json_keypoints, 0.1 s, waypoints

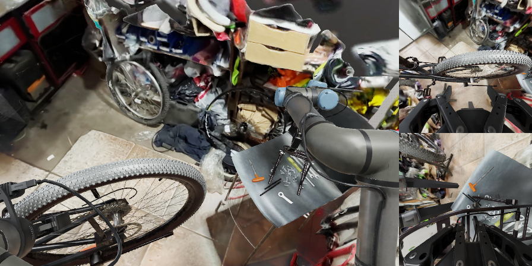R 520 -573 186, -41 44 -80, 54 -58 -60, 23. L 373 309 609, 48 0 -88, -2 -100 -1, 87. Camera 84 51 1184, 55 -22 -80, -37 -93 0
{"right": {"points": [569.8, -625.2, 281.3, 508.4, -559.9, 198.6, 532.0, -585.2, 172.5]}, "left": {"points": [315.8, 308.4, 714.0, 372.3, 254.8, 608.0, 374.3, 362.3, 609.3]}}

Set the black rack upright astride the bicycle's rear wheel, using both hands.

{"right": {"points": [569.8, -624.1, 281.9, 508.9, -558.3, 199.3, 532.2, -583.6, 173.2]}}
